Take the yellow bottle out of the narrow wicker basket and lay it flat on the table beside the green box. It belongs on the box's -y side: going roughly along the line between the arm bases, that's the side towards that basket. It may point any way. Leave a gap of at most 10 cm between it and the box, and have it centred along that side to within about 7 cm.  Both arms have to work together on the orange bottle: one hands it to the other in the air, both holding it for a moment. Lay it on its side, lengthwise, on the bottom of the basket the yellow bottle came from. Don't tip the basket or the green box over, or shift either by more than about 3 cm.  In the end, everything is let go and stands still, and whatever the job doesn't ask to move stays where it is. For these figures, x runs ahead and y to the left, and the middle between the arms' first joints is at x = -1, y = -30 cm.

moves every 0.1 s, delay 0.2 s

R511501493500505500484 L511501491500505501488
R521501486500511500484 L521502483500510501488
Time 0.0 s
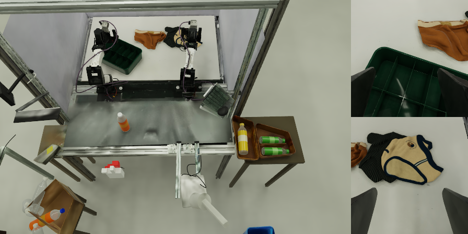C562 R518871617496534594600505502092 L371873619522526594597490480091

R531502478499516500488 L531503473500515502491
R537503473499520501500 L538504467499519503500
R533505476499518501500 L534506470499518503500
R533509475498519502500 L534509469498519503500
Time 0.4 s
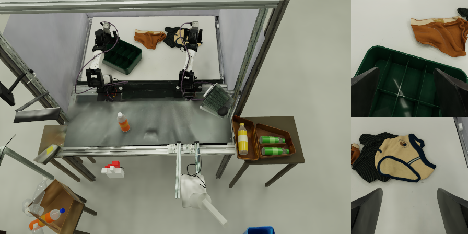C562 R525870612507533594600504491076 L377872614531525592595491471080

R532510474497519502500 L533512467497519504500
R531509475498519502500 L532512467497519504500
R532508473498520502500 L533511464498520503500
R532509471498521502500 L532511463498521503500
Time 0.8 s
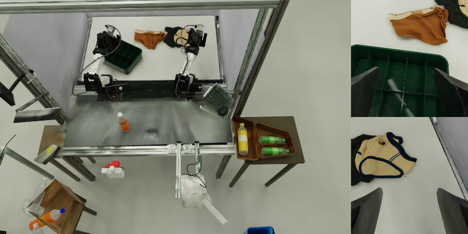C562 R535871605524533591596504473076 L388873605545527585589493455080

R529509473498520502500 L529512466498519503500
R529509471499520501500 L529511464498520503500
R529509470499521501500 L529512462498521503500
R527508472499519501500 L525511465499519503500
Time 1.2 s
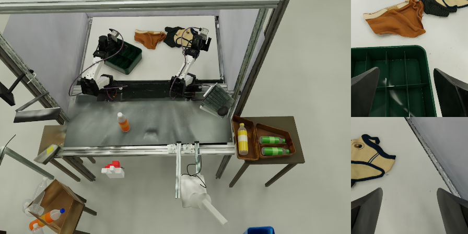C562 R544872597541534585590504456076 L396873596559527576580494440080

R527507470499521501500 L524511463499520503500
R527507468499521501500 L524512461499521503500
R524509472499519502500 L520511465499519503500
R525509469499521502500 L521511462499520503500
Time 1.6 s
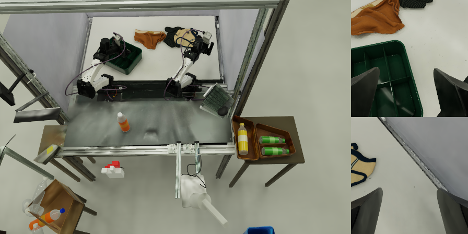C562 R552872589557532576579503439076 L404875585571528564568496426080

R524508467500521501500 L520511460499521503500
R520507471500518501500 L517510465499518502500
R521507467500520500500 L517510461499520502500
R520507466500521500500 L516510460499521502500
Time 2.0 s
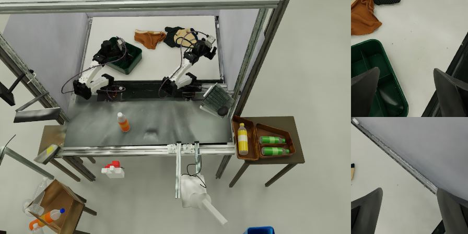C562 R560874579571533562565503424076 L411876574582530549552497415080

R517506472500518500500 L513509466499518502500
R518506467501521500500 L513510462500520502500
R518506464501522500500 L512510460500521502500
R515505469501519500500 L510509466500518501500
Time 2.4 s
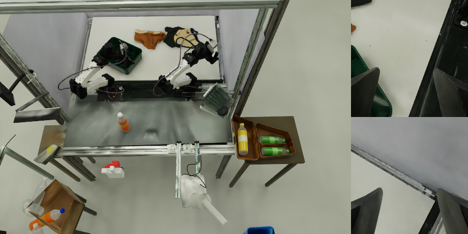C562 R565875571581532549551502414076 L415878565589531534537497407080

R515505465501521499500 L510509462500520501500
R515505464501522499500 L509509460500521501500
R512505470501518499500 L506508467500517501500
R513503464501521499500 L506507462500520501500
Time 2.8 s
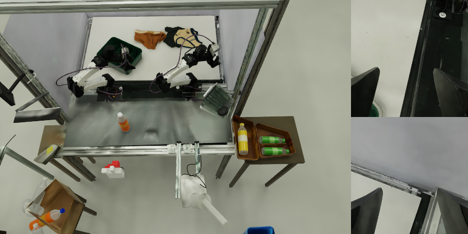C562 R569877561589532532533502406076 L418880555593531518520497402080

R512501463502522497500 L505508462500521501500
R509500470502518497500 L504508469500517501500
R509500465502520496500 L503508462500521501500
R509497462502521495500 L502508461500521501500
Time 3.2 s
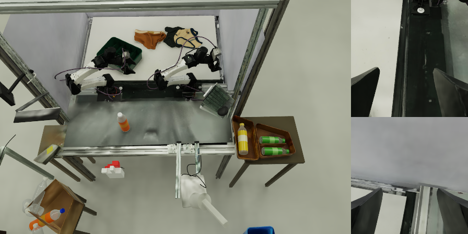C562 R573879550594533512512501401076 L421881543595532499500497400080

R508496469502518495500 L501506468500517500500
R506496464502520495500 L501507462500520500500
R504495463502521494500 L500507462501521500500
R504495470502517494500 L500504469501517499500
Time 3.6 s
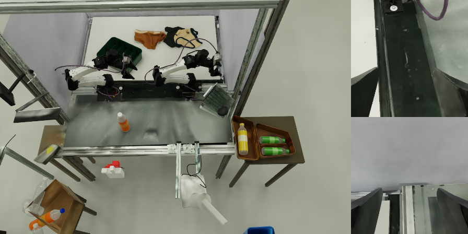C562 R574880540595532496495500400076 L421883534593533483483496402080

R502495465502520493500 L500504465501519498500
R500495463502521492500 L500504464501520498500
R498495454502526491500 L498505455500525498500
R496495448502529491500 L497505450500527498500
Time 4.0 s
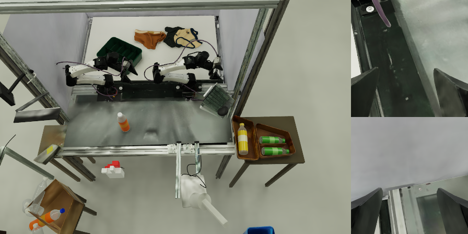C562 R574881530593530478477501403076 L421885523588534466465496406080

R495494450501528490500 L495505451500527497500
R495493451501527489500 L494505451500526497500
R498492466501519491500 L496501466500519496500
R498491466501519490500 L495501466500519496500
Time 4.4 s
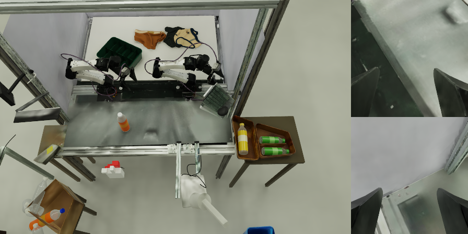C562 R572882515584526452450503413076 L419887508575535444441495419080

R499492464500520490500 L493501464500519496500
R500494469500517491500 L494501468500517496500
R498496464500520491500 L490503464500519496500
R497494462500520489500 L490502465499519495500
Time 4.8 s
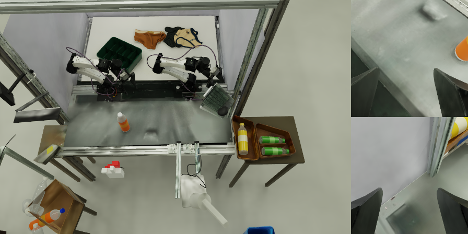C562 R570883505574523437435506425076 L416889497562535430426495432080

R497493466500518489500 L491501469499516495500
R494494462499520489500 L488502465499519496500
R495492462498520488500 L486501463499519495500
R496491467498517488500 L488500468499517495500
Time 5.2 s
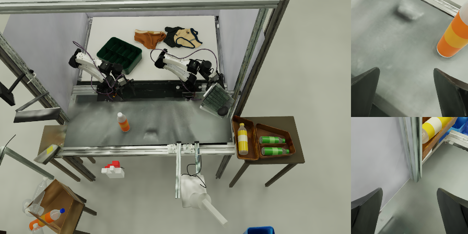C562 R569884495563521425423510437076 L412890488550534421417496445080

R492493462498519488500 L484502465498519495500
R491492464498518487500 L485501468498517495500
R492491469498516488500 L487500472498515495500
R493492472497515489500 L485499472498515495500
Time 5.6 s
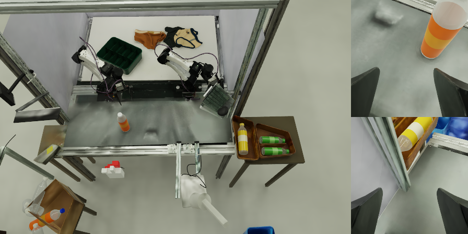C562 R567885485550518415414514452076 L408892479537534414409497459080

R494491477497512489500 L488497477497513495500
R492493477497512490500 L488497479497512495500
R492491480497511490500 L489497482497511496500
R494491484497509491500 L490497484497509496500
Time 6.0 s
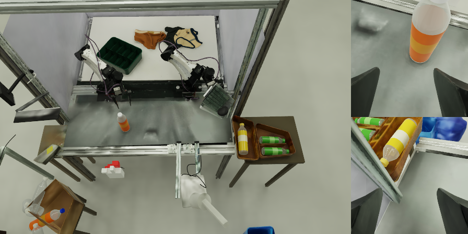C562 R565887477540517410409518463076 L404893471527534410404497471080

R495493487497507493500 L491497487497508496500
R494494488498507493500 L492497487497508496500
R494495489498507494500 L492498489498507497500
R494496489498507494500 L492499489498507497500
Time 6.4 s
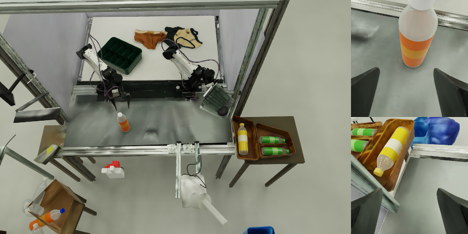C562 R564886474535514407408521468076 L402893468521533408403498477080

R495496489498506495500 L492499489498507497500
R495496491498505495500 L494497492498506497500
R496496494498504496500 L496496494498504497500
R497495497498503496500 L497496496497504497500
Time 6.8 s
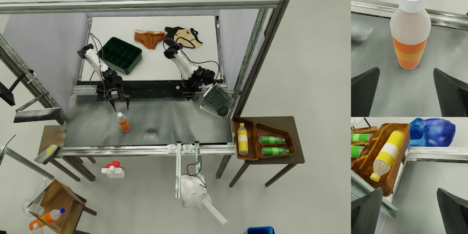C562 R563886471531513406407523472076 L400894465518534408402498481080

R498496497499503496500 L497496496497504497500
R498497498499502497500 L498496497498503497500
R498497498499502497500 L498497497498503498500
R498497498499502497500 L497498498498503498500
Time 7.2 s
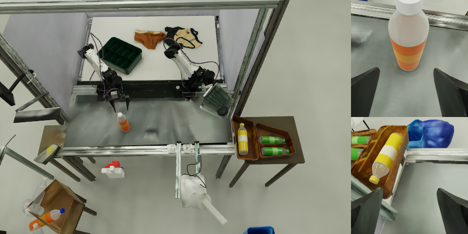C562 R563886471530513406407524473076 L400894465517533407402499481080

R498497498499502497500 L497498497498503498500
R498497498499502497500 L497498498498503498500
R499497498499502497500 L497498498498503498500
R498497498499502497500 L497498498499503498500
R498498498499502498500 L497498498499503498500
R499498498 L497498498499503498500
R499498498 L497498498499503498500
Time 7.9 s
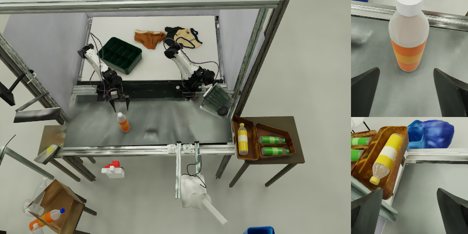C562 R563886471530512405407525473076 L401894465517533407402499481080

R499498498 L497498498499503498500
R499498498 L497498498499503499500
R499498499 L497498498498503499500
R499498499 L497498498498503499500
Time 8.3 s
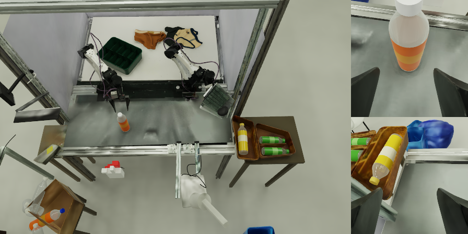C562 R562886470530512405407524474076 L401894465517533407402500481080

R499498499 L497498498
R499498499 L498499498
R499498499 L498499498
R500498499 L498499498
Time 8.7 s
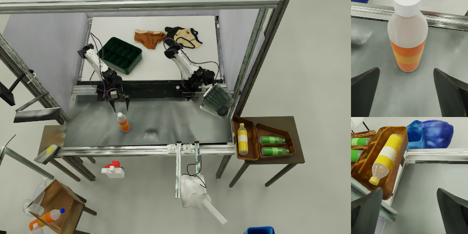C562 R562885470530512405407524474076 L400894465517533407402500482080

L498499498
L498500499
L498500499
R503501488500501495500 L498500499
R507503476500501492500 L498500499
R510505464500501488500 L498500499
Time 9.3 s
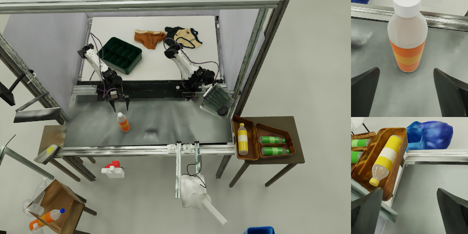C562 R562885470529511405407526475076 L400893465517532407402500482080

R515503458500499485500 L498500499
R518494466497496484500 L499499499
R522481465494495480500
R526472461491494478500
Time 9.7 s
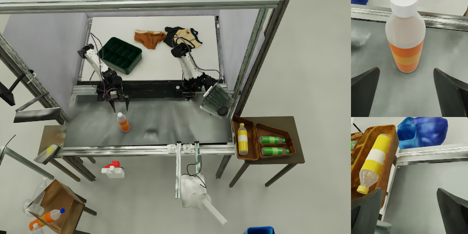C562 R562896459522518404406531484076 L400894464515531406401500484080

R525472459491494479500
R528474458491493480500
R532473459491492480500
R535471458490492480500
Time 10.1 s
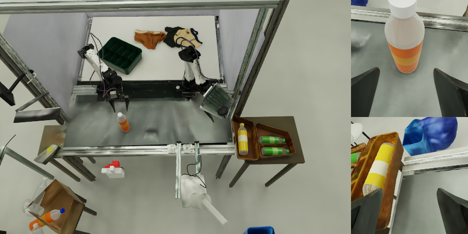C562 R566897448525513404412544483076 L400893464515531406401500485080

R538471459490492482500
R539471462490492483500
R540471463490492484500
R532473471491493487500
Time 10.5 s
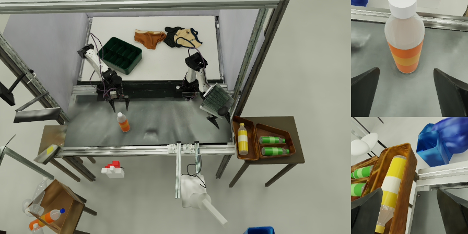C562 R575895436530506405420555478076 L400893464515531406401500485080

R532476473492493489500
R533477472492492489500
R539477467492492489500
R533481474493492491500
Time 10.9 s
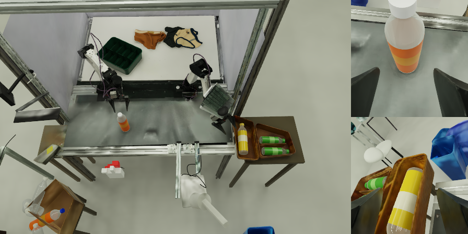C562 R583893427534498406426562472076 L400893464515531406401500485080

R533482475494492491500
R533481474494492490500
R539480468494492489500
R532484476495492491500
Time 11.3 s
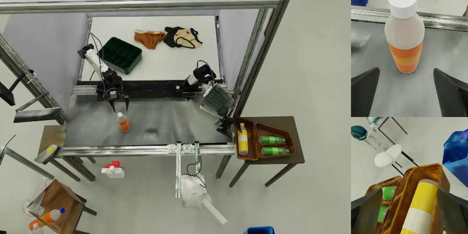C562 R592891417537492407433566468076 L400893464515531406401500485080

R532485476496492492500
R533485475497491492500
R537484470497490491500
R538489468500489491500
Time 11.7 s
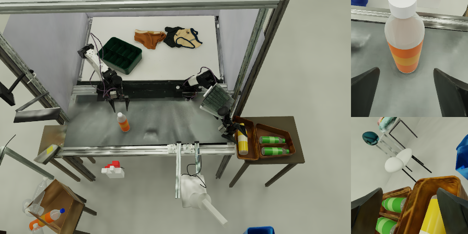C562 R600889408539485409440571463076 L400893464515531406401500485080

R537496468503488492500
R533500472504488494500
R534500472506487493500
R533500470507487492500
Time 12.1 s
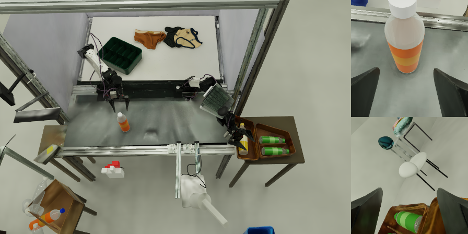C562 R610885398543479413451576457076 L400893464515531406401500485080

R526499476507489494500
R525489478507489493500
R526479480508488491500
R530468479510487489500
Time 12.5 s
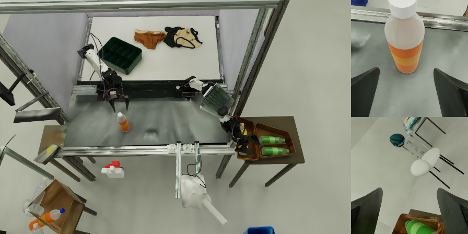C562 R618885390549479415461582457076 L400893464515531406401500485080

R530468482514486489500
R525483488521486494500
R522496492525487498500
R516511496528490505500
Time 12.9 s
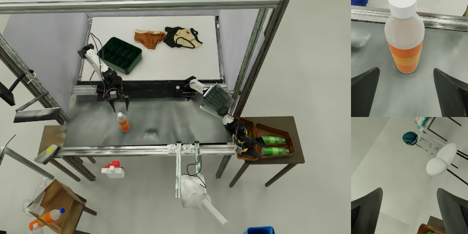C562 R625871384553475419477588459076 L400893464515531406401500485080

R511519499528492509500
R504526502526495515500
R499529505524497519500
R493537507521499524500
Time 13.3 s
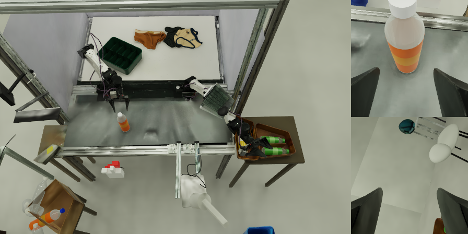C562 R629869382558494419477594476076 L400893464515531406401500485080

R488544508519500527500
R482550508515501531500
R478551508512501533500
R475548507508502534500
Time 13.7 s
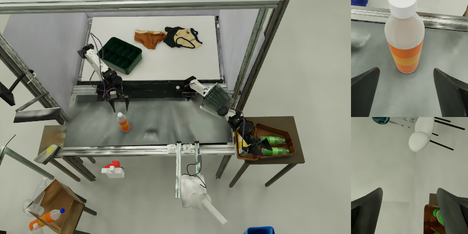C562 R627876384557518420459591492076 L400893464515531406401500485080

R473542505504503534500
R472536504501503534500
R472531504499503533500
R473524503497503533500
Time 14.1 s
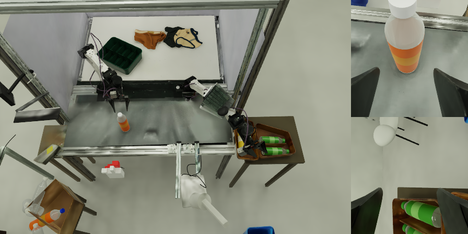C562 R621889385546538420435576499076 L400893464515531406401500485080

R475520504496503533500
R477516507496503533500
R481512509496503532500
R483508510496503530500
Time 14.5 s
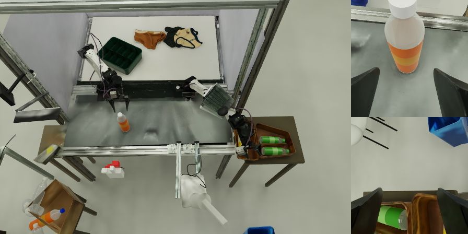C562 R613896385531547417417555500076 L400893464515531406401500485080

R483506509496504528500
R486502506497503521500
R486501506498503519500
R486501507499503518500
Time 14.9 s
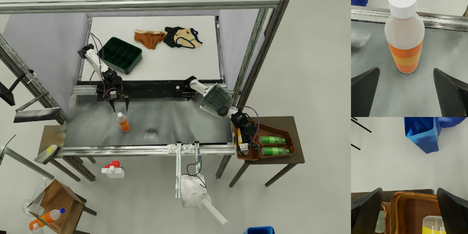C562 R610898387517549414406534501076 L400893464515531406401500485080

R489500506499503515500
R491500507499502515500
R492501508499502515500
R491501508499502515500
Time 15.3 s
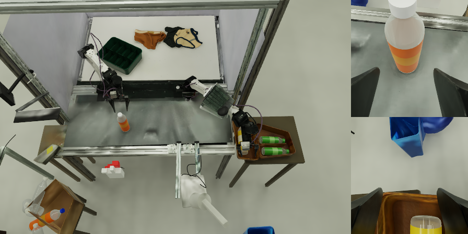C562 R607899387509549413403523503076 L400893464515531406401500485080

R491501508499502515500
R493501507500502512500
R495496505500501508500
R497493504499500505500
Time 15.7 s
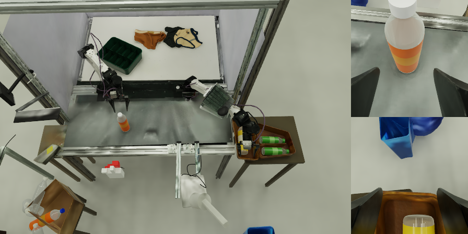C562 R605901389502548413401512505076 L400893464515531406401500485080

R497495504500500504500
R497498504501500504500
R499488504
R499485503
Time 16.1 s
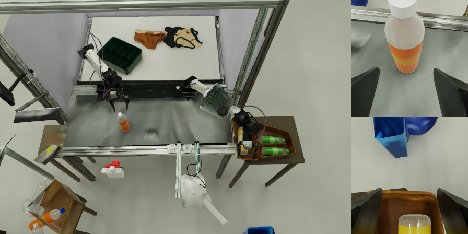C562 R605903389500549413401509506076 L400893464515531406401500485080

R499490503
R499491504
R499491504
R499492504
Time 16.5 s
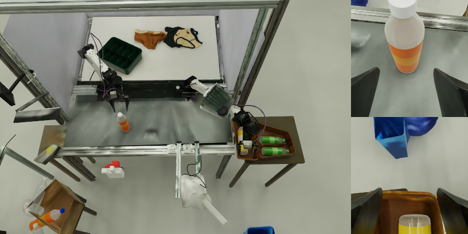C562 R605901389500548412401510506076 L400893464515531406401500485080

R499492504
R499492504
R499493504
R499492504
R499493504
R500492504
R500493504
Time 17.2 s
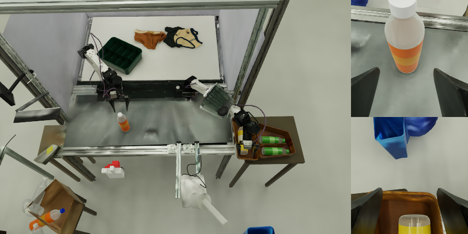C562 R604901389499548412401510506076 L400893464515531406401500485080

R500493504
R500492503
R500492503
R500492503
R500492503
R500493503
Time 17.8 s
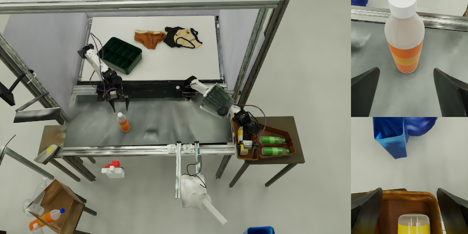C562 R604901389499548413401510506076 L400893464515531406401500485080

R501494503
R501494502
R501494502
R500495502
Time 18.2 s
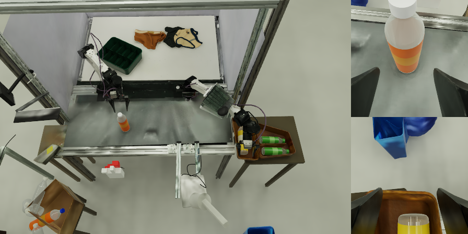C562 R604901389499549413401509506076 L400893464515531406401500485080

R500501502
R500505503
R500503502
R500503502
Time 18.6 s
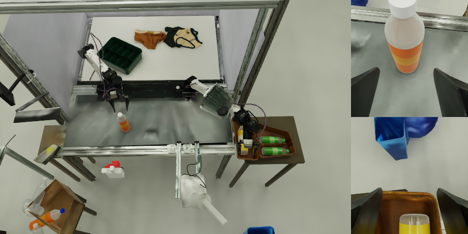C562 R604898389500547412401510506076 L400893464515531406401500485080

R501511507504499502500 L501502495500499500500
R502519511507498502500 L501503490
R503530518512497502500 L503505485500498500500
R505534524516496501500 L505506482500496500500
R508532529518496498500 L508505480500495500500
R509533533520496496500 L510503479499494500500
